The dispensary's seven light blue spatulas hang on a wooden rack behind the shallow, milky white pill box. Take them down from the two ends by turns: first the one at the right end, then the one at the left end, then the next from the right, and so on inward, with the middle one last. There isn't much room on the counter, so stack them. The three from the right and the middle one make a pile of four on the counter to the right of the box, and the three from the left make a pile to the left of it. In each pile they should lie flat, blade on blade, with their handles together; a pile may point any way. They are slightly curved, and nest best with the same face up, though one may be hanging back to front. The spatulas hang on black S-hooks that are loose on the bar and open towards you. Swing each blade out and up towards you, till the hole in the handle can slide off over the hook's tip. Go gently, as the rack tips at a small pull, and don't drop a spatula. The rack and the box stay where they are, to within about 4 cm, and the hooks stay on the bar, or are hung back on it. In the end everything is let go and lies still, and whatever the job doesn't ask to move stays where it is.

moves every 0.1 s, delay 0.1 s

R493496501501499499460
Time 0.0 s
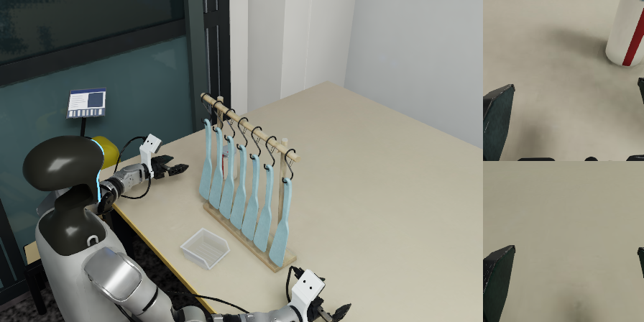C535 R558720432581509558558506419082e476706397 L453719565575517564566487426082e405700494

R486491502502498497460
R471479506505496494464
R461468509508495492483
R452458514510494490493
R449452517511493488500
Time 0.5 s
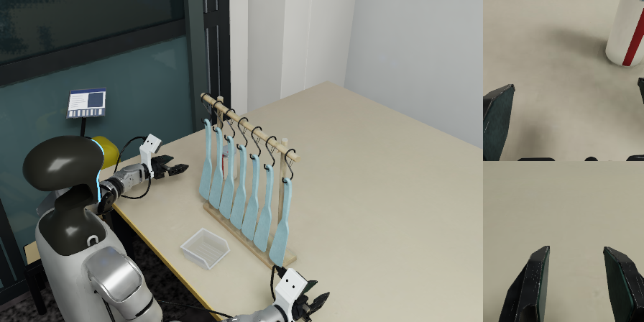C535 R547715433579502561561505421035e467712392 L453719565575517564566487426082e405700494

R448450521511492487500
R449451523511492487500
R452452527511492487500
R455453530511491488500
R460457532510492488500
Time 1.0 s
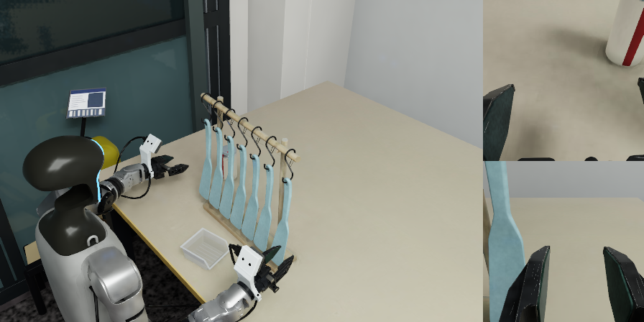C535 R526694443570477568571504429035e456716390 L453719565575517564566487426082e405700494

R464460533509493489500
R474470527506494491500
R481478520504496493500
R491491510502498497500
R495497505
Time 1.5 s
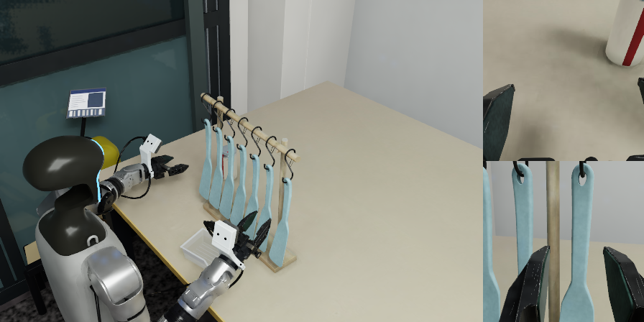C535 R515679455559460570577501436035e456717395 L453719565575517564566487426082e405700494

R498500502
hold
hold
hold
hold
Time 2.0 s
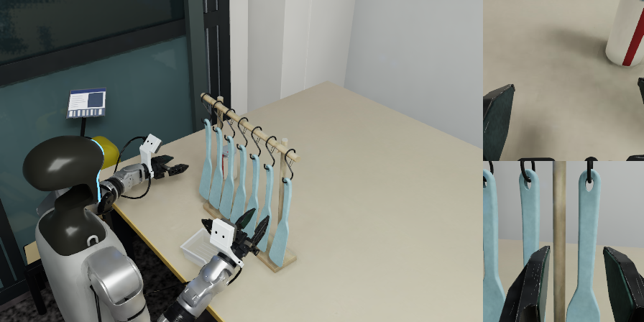C535 R514679455558459570577501437035e456717396 L453719565575517564566487426082e405700494

hold
hold
R506500503
R511499507501499499500
R522499514503499499500
R528499516503499498500
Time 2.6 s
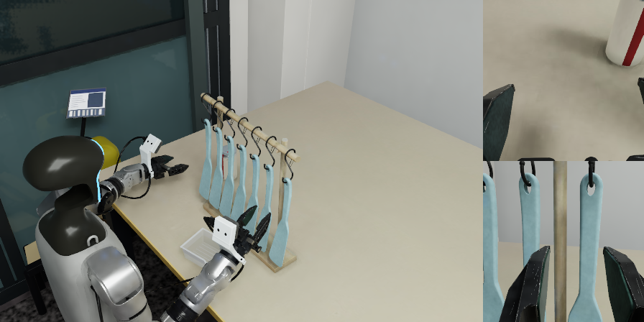C535 R516678457557458570578501437035e458717398 L453719565575517564566487426082e405700494

R526501514503499499500
R522502512501499499500
R519501510
R516500510501499499500
R514500507
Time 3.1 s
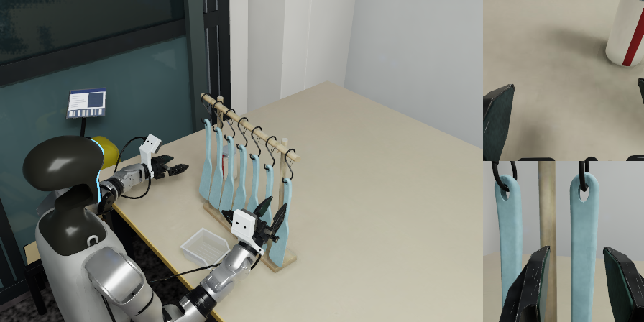C535 R525677464555454570579502439035e465714405 L453719565575517564566487426082e405700494

R511500506
R508500504501500499500
R507499504
R507498505
R506497506
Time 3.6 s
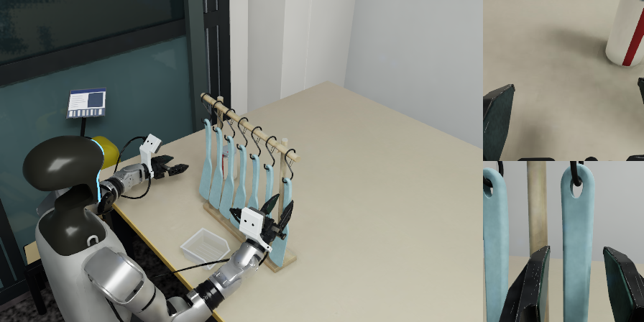C535 R529677467554452569579502439035e468712408 L453719565575517564566487426082e405700494

R506498506
R504498504
R502498502
R501498500
R501498500
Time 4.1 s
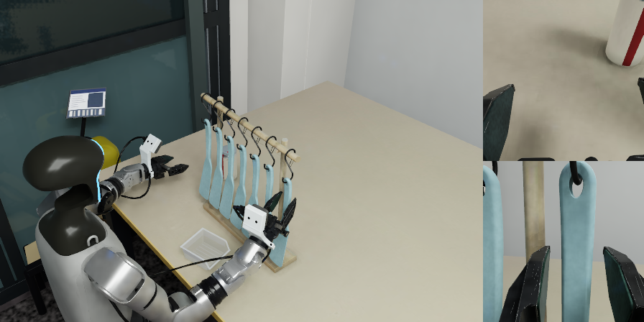C535 R530677468554453569579502439035e470710410 L453719565575517564566487426082e405700494

R500497500
R500497500
R500497500
R500498500
hold
hold
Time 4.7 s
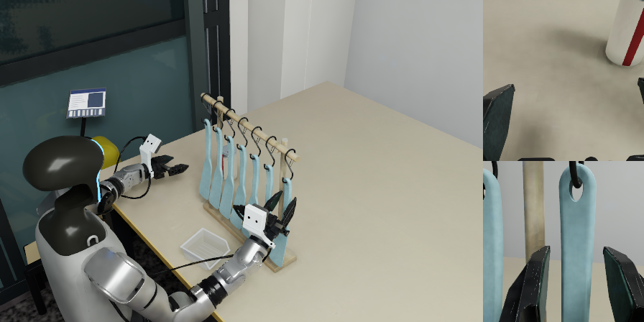C535 R530676468554452569579502439035e470710410 L453719565575517564566487426082e405700494

hold
R500500500500500500465
R500500500500500500465
R500500500500500500479
R500500500500500500481
R500500500500500500481
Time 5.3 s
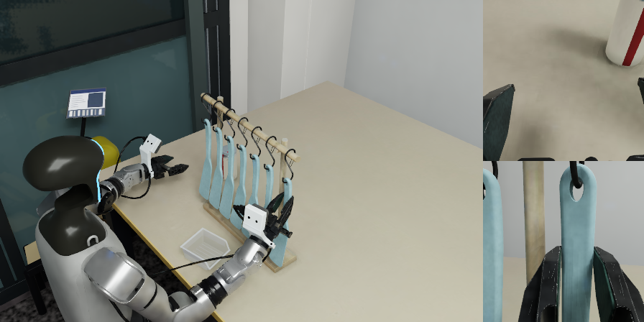C535 R530676468554452569580502439020e470710410 L453719565575517564566487426082e405700494

R500500500500500500481
R499500499498500501490
R498500498496500503490
R496500496492500505490
R495501495489499508490
R494500494486498509490
R493500493484497510490
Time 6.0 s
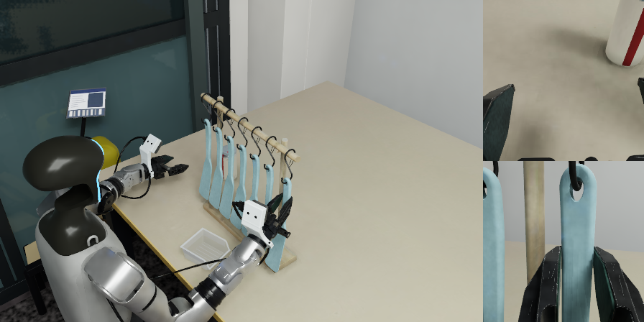C535 R529676467556463574580499439020e471710406 L453719565575517564566487426082e405700494

R493501492483496510490
R494502490483495511490
R495502490484495511490
R495500490484494511490
R496500491485493511490
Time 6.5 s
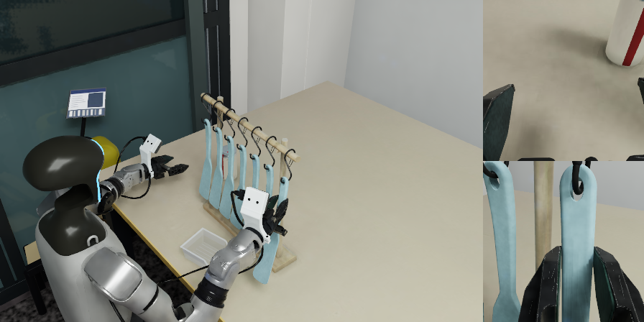C535 R526675464554490584584495446020e477705400 L453719565575517564566487426082e405700494

R497500491485492512490
R497501491486492513490
R499502491487492514490
R499503491488493515490
R499502492489493515490
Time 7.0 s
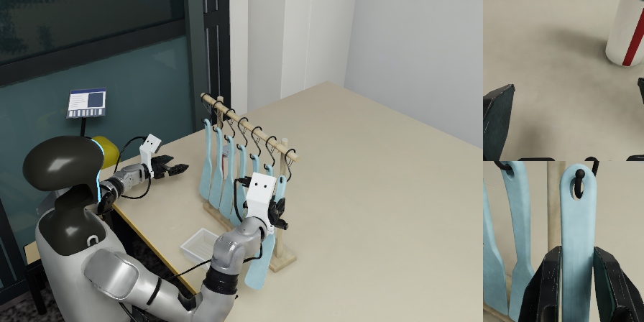C535 R524673461542515589591497458020e485693398 L453719565575517564566487426082e405700494

R499502493490493515490
R500502494491492514490
R500502495492493514490
R500501495493493514490
R499502495493493514490
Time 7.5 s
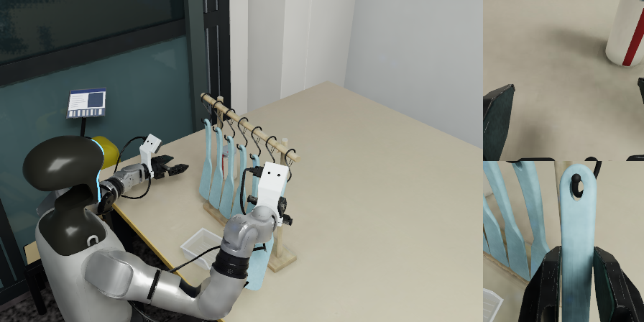C535 R523672459527534590595507469020e490681397 L453719565575517564566487426082e405700493

R500501495494494514490
R500501496495495514490 L499495494501501499460
R501501496495496513490e500474498 L498491488503501497460
R503501494496497512490e499477499 L498479478505503494465
R501500496497496511490 L499469473508503491484
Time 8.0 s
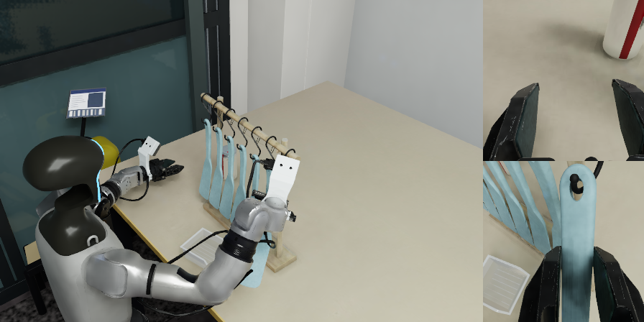C535 R522671458512546588595520476020e491670397 L451720562576516563565488425043e402704491

R500501498498497510490 L499467474508503491494
R503500496498499508490 L500465473508503491500
R503500496499499507490 L499466472508503491500
R503499496499499507490 L498466468509504491500
R503499497499500505490 L499475480506503493500
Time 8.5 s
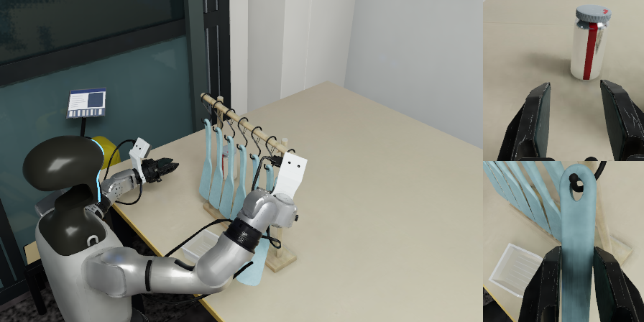C535 R521670458501550587593531481020e490663398 L451708549580501560560489421033e394713482

R503498498499501505490 L500475481506503493500
R501496499500500504490 L501474478507503492500
R501495498500500505490 L502469471509503491500
R501496498501500503490 L500477481506502493500
R502496499 L503476481506502493500
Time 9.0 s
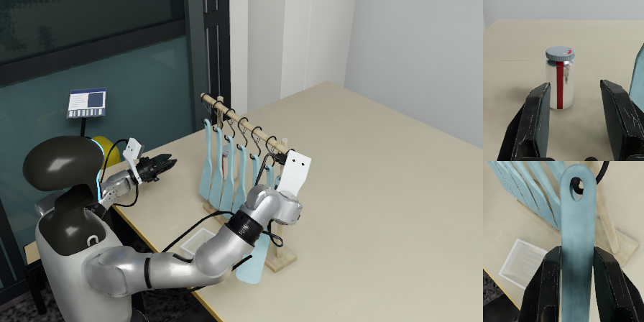C535 R521669457497552585592535482020e490660401 L452697539582486555554492416033e392716476

R501495500 L507475479507503493500
R502494499 L509471475509504491500
R501495500 L506480483507503494500
R501495500 L506483486505502495500
R500494500 L507483488505502495500
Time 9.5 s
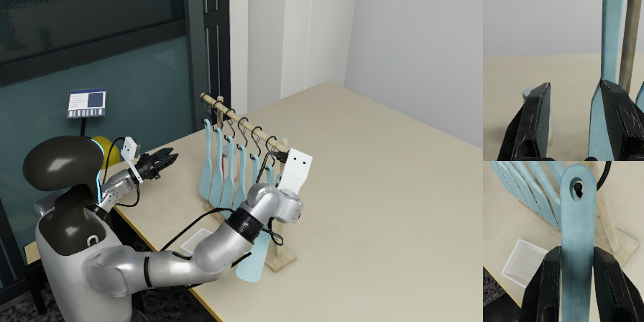C535 R521668457497552585592535482020e490658401 L455686530583471548549495413033e393717474

R500493500 L508482487505502495500
R500494500 L507485490505502496500
R500495500 L506488492504501497500
R500496500 L505491494503501497500
R499496500 L504493495502501498500
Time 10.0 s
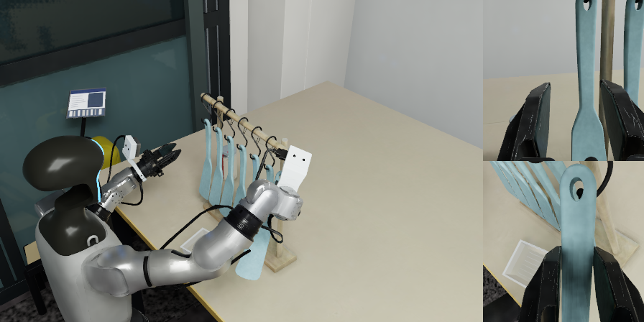C535 R521666457497552585592535482020e489657402 L458680526582463543546498411033e396717474

R497496500 L504494495502501498500
R496495501 L504494496502501498500
R495493501e498495496 L504494496502500498500
R495494501e498495496 L503494496502500498500
R496496501 L502497498
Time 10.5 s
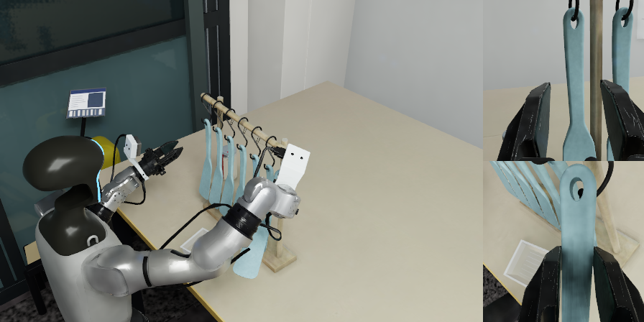C535 R520665457498552585592535481020e489656401 L460677524582459541544499410033e397717474

R497498502 L501498499
R499497501
R499496500
R500497500
R500497500
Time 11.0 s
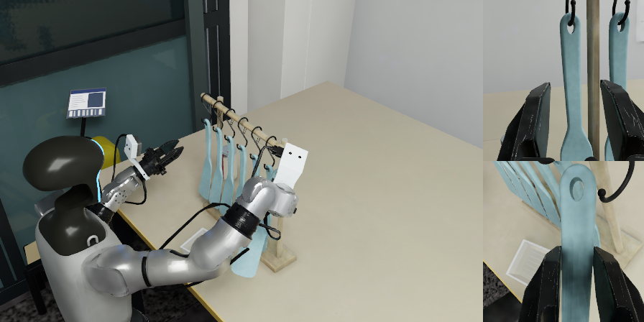C535 R519665457497553585592535481020e489656400 L460676523581458540544500410033e398717474

R500497500
R501498500
hold
hold
hold
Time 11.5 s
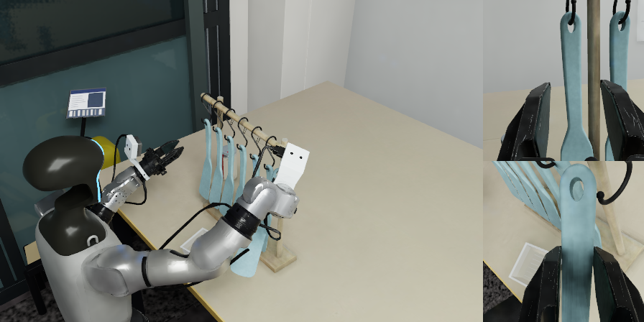C535 R519664457497551586591536481020e489656400 L460676524581458540544500410033e398717474

hold
R498504497500497500490
R498508493501495500490
R495520487501489499490
R491530484501485498490
R491524488501486498490
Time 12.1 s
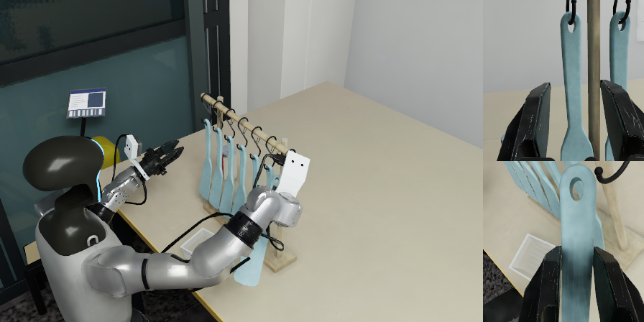C535 R519669454491551586592537488020e489659397 L460676524581458541545500410033e398717474

R489523494500486497490
R489527497498487496490
R490539495495487496490
R492524497497490497490
R493524498496491496490
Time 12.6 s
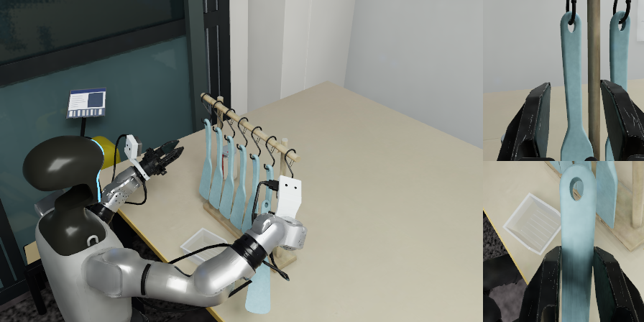C535 R515683451477555580594534504020e490666393 L460676524581458541545500410033e398717474

R492531498494490496490
R491541498492489495490
R494528499495492496490
R494528499495492496490 L503499502
R494533498494491496490 L507499504501499499500
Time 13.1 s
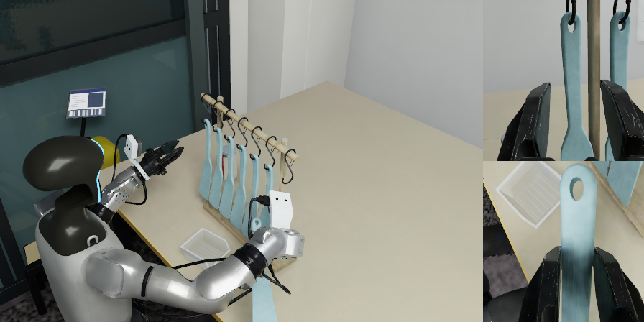C535 R511696450468562572594531515020e490670392 L460676524581458541545500410033e398717474

R492542497493489495490 L510500505
R495529497495492496490 L508502504
R495529498495492496490e500504503 L513501507501498499500
R495533498494491495490e501505506 L520500510502497498500
R492541498493489496490 L526500513502497497500
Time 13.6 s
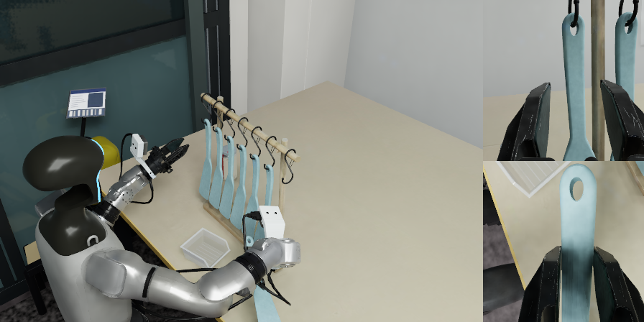C535 R507711449462570561593527526020e490675394 L465675526579455542546500411033e402716476

R495528499495493497490 L519502509502498499500
R498527497495494496490 L517503509501498499500
R499525496495495496490 L515501508
R497526497495494497490 L516499508501498499500
R499522496496496497490 L514500506
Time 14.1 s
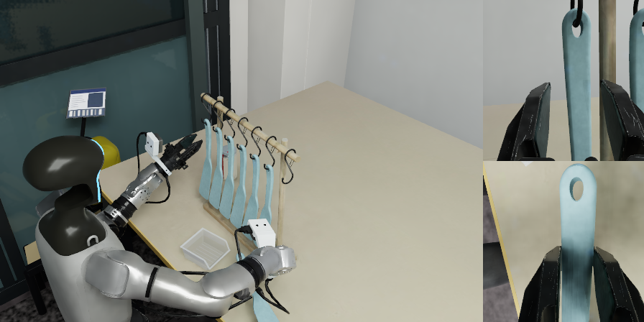C535 R504723449458576550589526536020e490678397 L473675531576452543549500413033e410713478

R500518496497497498490 L512500505501499499500
R500514497497498498490 L510500503
R500511498498498498490 L508499502
R500511497498498499490 L507498502
R501510498498498499490 L507497502
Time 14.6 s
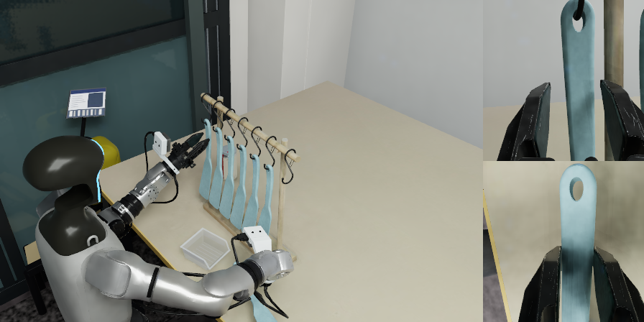C535 R503730449457579544588525540020e490681399 L477675533575451544551500414033e414711480

R500510498 L507497502
R500510497498499499490 L506497502
R500507498 L505497501
R501505498 L503497500
R502503498 L501497499
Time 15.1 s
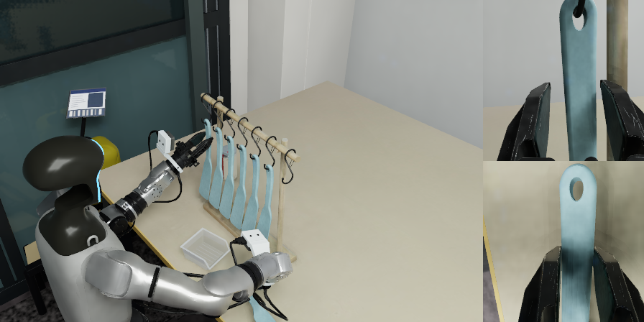C535 R502733449456580541587525543020e490682401 L479675534575452545551499414033e416709481

R502502498 L501496499
R502502498 L501496498
R501502498 L501497499
R501501498
hold
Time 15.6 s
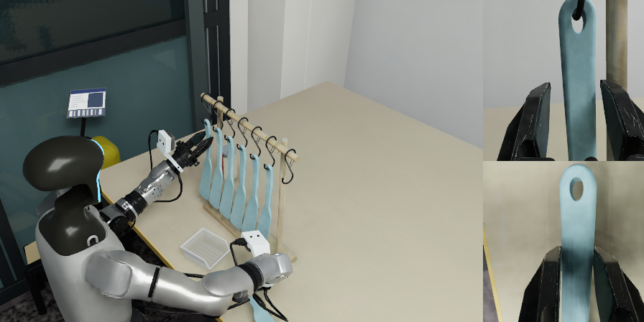C535 R502733448457580541587526542020e490683401 L480675534575451544551500414033e416709481

hold
hold
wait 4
R500505500 L500500500501500500467
R501511500499500499490 L500500500501500500467
R500513500 L499500499499500502480
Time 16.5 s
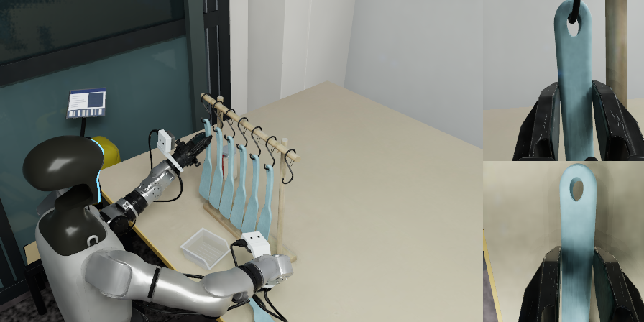C535 R503734448457580541587525541020e490683400 L480674534575451544551500414020e416709481

R500513501 L498500498498500504480
R499509500 L496500496496500509480
R499505500 L494500495494501512490
R498502500500498500514 L492500493493502516490
R498502500500499500514 L491500493493503517490
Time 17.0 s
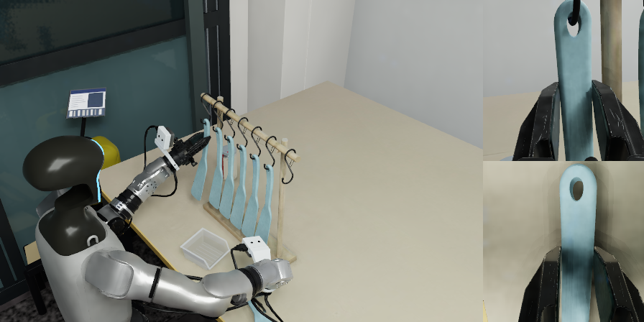C535 R503738448458581541588525541020e489685402 L478674533580462545550503414020e413710482

R498502500500499501512 L491501494493504519490
R498501500 L491502495492504519490
R498493500501500500500 L490502495491505519490
R499484500502501499500 L490500495490506517490
R498470503506504499500 L490500497490506516490
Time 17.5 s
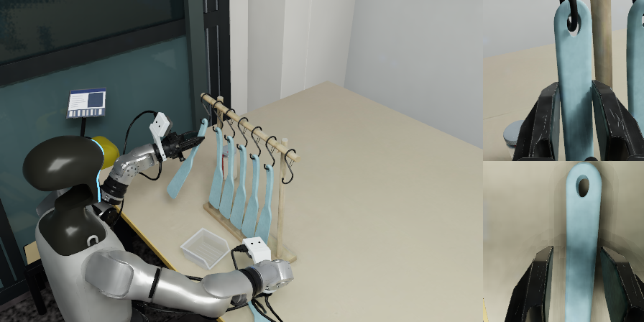C535 R503737447459581541588524541031e489684401 L475673530590489543544509410020e408706489

R498461507510506499500 L491501498490506515490
R498463508510505499500 L493502499492504511490
R496470511513507499500 L493502499491505511490
R497474512516510498500 L493502500489505512490
R499472513520513496500 L492501500488506513490
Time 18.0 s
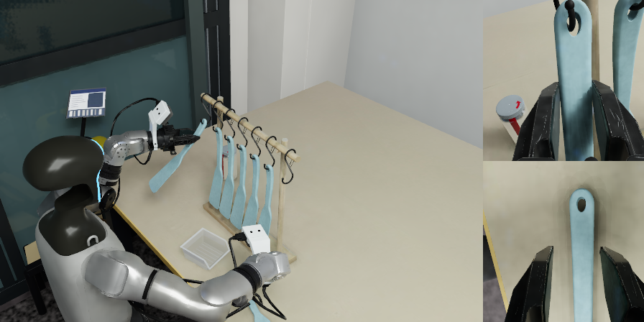C535 R504725448466577554592517535031e489679392 L472671529593512535534508406020e406696496

R499471515521513496500 L493504498487507513490
R499470516522513496500 L494504499487507513490
R500469517522513495500e491492480 L494502499487507512490
R500468516522513494500e491491481 L495502499487506511490
R500469515522513495500 L495503499487506510490
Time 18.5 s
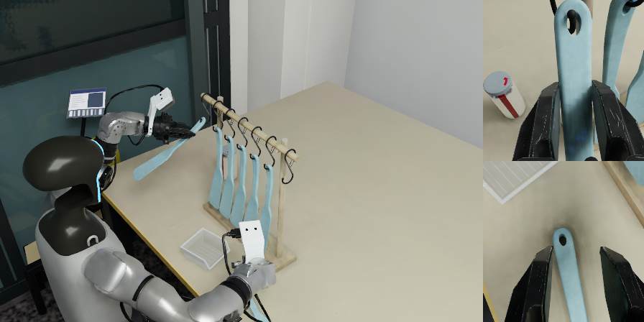C535 R505716452485561578599502517031e485677381 L470670528592533523524501403020e405682501

R499472513522513496500 L496503499487505509490
R501468514522513495500 L496502500487505508490
R502467513522513494500 L497501499487504507490
R502467512522514494500 L496501500488504507490
R502469511522514494500 L497500500489504506490
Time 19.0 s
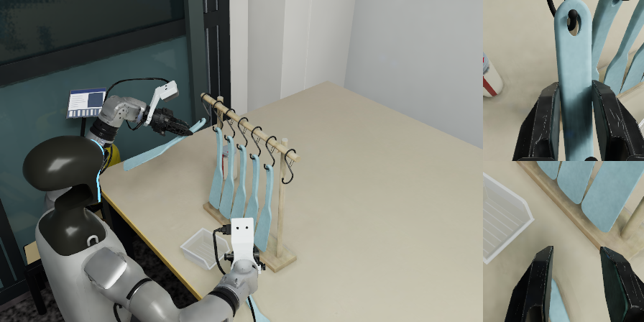C535 R505707456506538592600493496031e482676375 L469669527587548508516488402020e405670501

R502468511522514494500 L496501502489503506490
R502469510521513494500 L497499502490502505490
R501470509520513494500 L496497502492501504490
R501471508520513494500 L498496502495500502490
R500472508520514494500 L499496501497500501490
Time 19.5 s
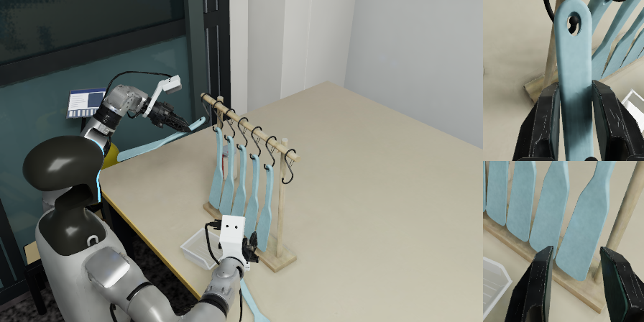C535 R506696460529509595596491472031e480680374 L467667526583555499513478403020e407660499

R500473507520514493500 L500493499
R500474506520514493500 L499490498
R500476505518513493500 L500491494
R499478505516511494500 L500493492
R499481503512509495500 L500494491
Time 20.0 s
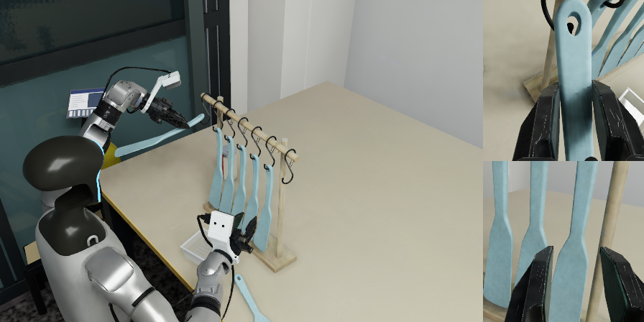C535 R507686463548481586587494450031e480691379 L467664526583556499513478403020e408657498

R499485502510507496500 L500495494498500498490
R500488502509506496500 L501497496497500498490
R499489502508506497500 L501498498497500498490e496496499
R499489502508506497500 L501499499497500498490e496496499
R499491501506504497500 L501499498498501498490
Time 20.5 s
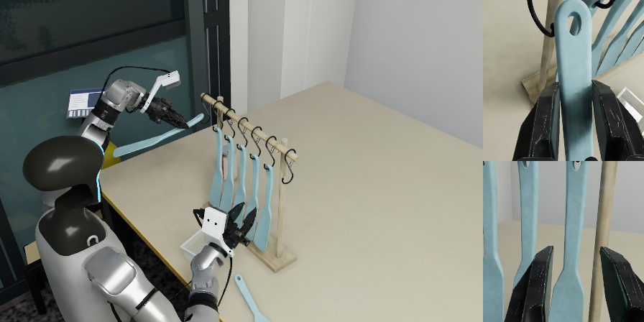C535 R507681465556467576580498441031e480697384 L466663524582557499514478404020e407657498

R499492501505504497500 L502499498
R499492501506504497500 L501498499
R498493501505502498500
R498496500503501499500
R498496499
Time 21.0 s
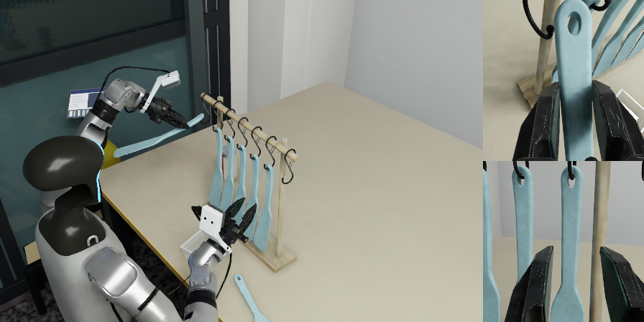C535 R507679465559461571577501436031e479699387 L467663524583555498513477404020e407656498

R498496500
R498497500
R497497500
R498497500
R498498500
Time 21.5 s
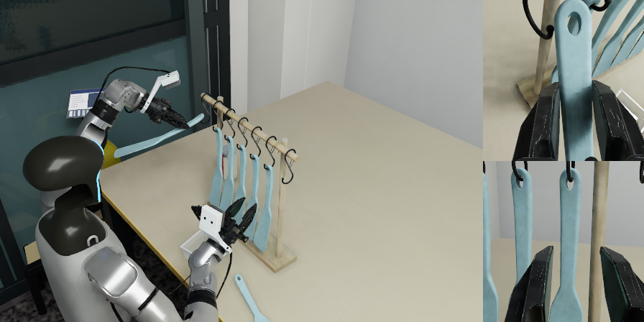C535 R507678465559460570577501436031e479699387 L467663524583555498513476404020e407656498

hold
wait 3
L496503500500503499490
L492507499500506498490
L487520497501512498490
L485530493501517499490
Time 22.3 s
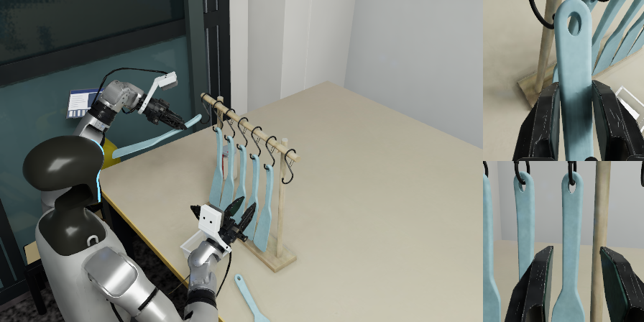C535 R507678465558459570577501436031e479699387 L464665525584555495510476403020e404658499

L489522492502515498490
L495522489503514500490
L497528488504514502490
L496536488504514504490
L498523491503510502490
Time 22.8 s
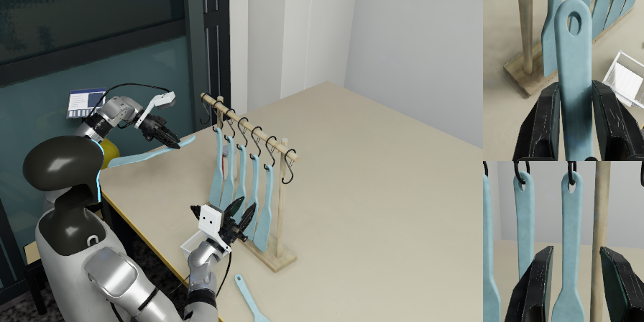C535 R507678465558459570577501436031e479699387 L460679522579558480491478403020e398666501

L499523491503510502490
L499529491503511503490
L498538490504512506490
L500527492504509504490
R502499503500501499500 L500528492504509504490
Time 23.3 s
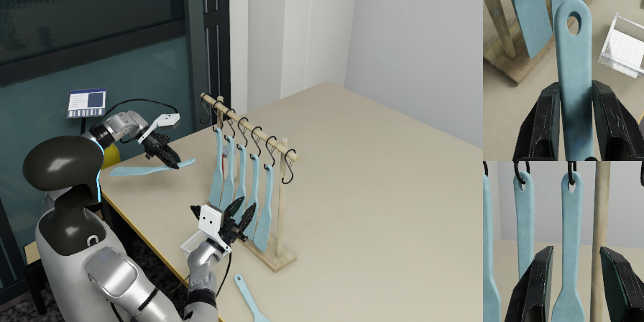C535 R507678465558459570577501436031e479700388 L459693518571564470477481405020e396672502

R504499506500503499500 L500533492504510505490
R507499508500504499500 L499540491504512506490
R506501507500503499500 L499528494504509504490
R509501511500505498500 L498529494504509505490
R512499517501508497500 L498533493504510505490
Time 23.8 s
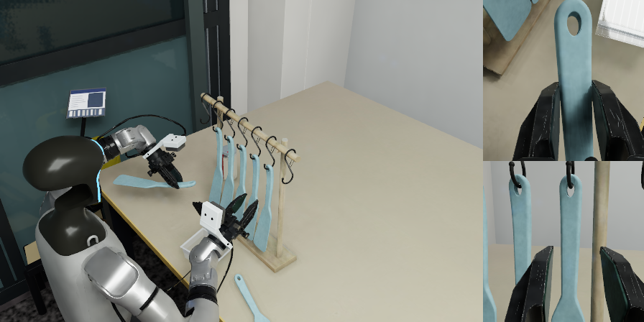C535 R509677468561458567575502434031e479701392 L459707514561570464464484408020e398677502

R515498521501510496500 L498541491504511507490
R513501516500508497500 L498529495503508505490
R513502514499507497500 L498526496503507504490
R512500514500506498500 L498525496503507504490
R512498515501505498500 L498526495503507504490e507505499
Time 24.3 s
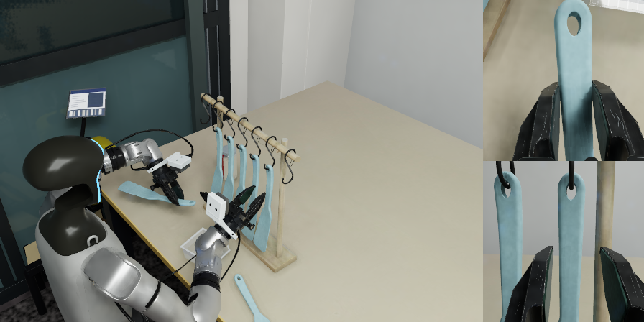C535 R514677475566454559567501426031e480703402 L458721511550577460453485413020e401682501

R510499512500504498500 L498522497503506504490
R509499509500504498500 L498517497501504503490
R506497507500503498500 L501511498501503501490
R505496507 L501509499501503501490
R505496506 L500509499
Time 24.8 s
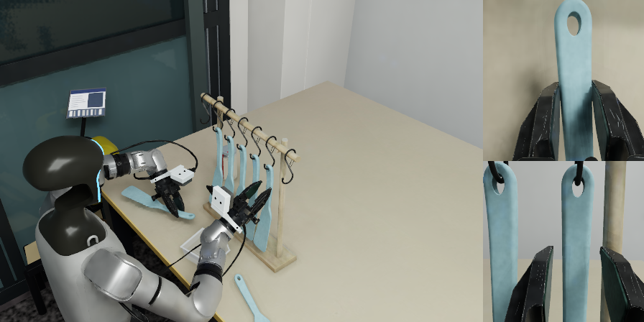C535 R518677479569453555563501422031e479702408 L458729509543580458447485417020e403684500

R505496506 L499509499501502501490
R504496506 L499508499501502501490
R504496506 L499509499501502502490
R503496505 L499508499
R502496504 L498505499
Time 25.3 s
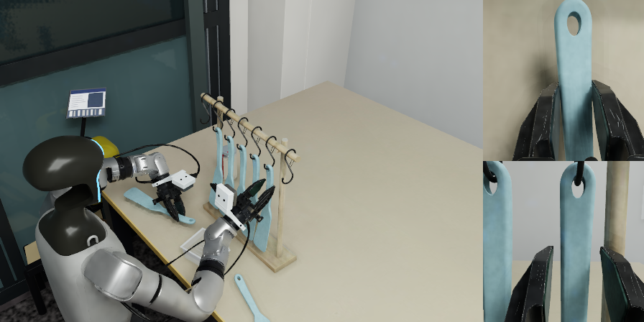C535 R520677480569452554562500421031e479702411 L458732508540582458444486418020e405685500

R501496503 L499503500
R500496503
R499497503
R499497502
R499497502
